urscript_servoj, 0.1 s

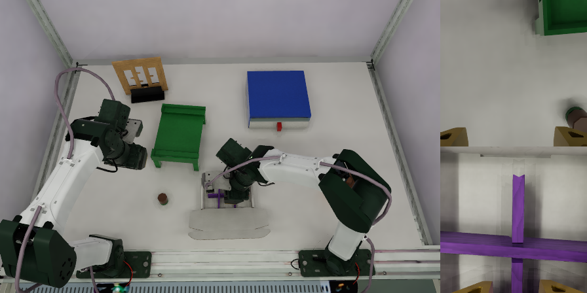R joints 50 100 59 -33 -13 -40, 197 -10 28, 0 34 -94, 100 3 1, 21. L joints -12 72 63 -66 0 -2, 250 256 153, 26 -5 -96, -17 -98 0, 43. Camera -168 6 954, 50 0 -87, -1 -100 -1
servoj([0.8784, 1.7417, 1.0269, -0.5815, -0.2216, -0.6894]) # right
rq_move(196) # right
servoj([-0.2074, 1.2603, 1.1080, -1.1519, -0.0085, -0.0310]) # left
rq_move(136) # left

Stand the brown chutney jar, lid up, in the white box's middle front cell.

servoj([0.8804, 1.7186, 1.0591, -0.6363, -0.2232, -0.6889]) # right
rq_move(195) # right
servoj([-0.3512, 1.2359, 1.0492, -1.1708, -0.0085, -0.0063]) # left
rq_move(133) # left
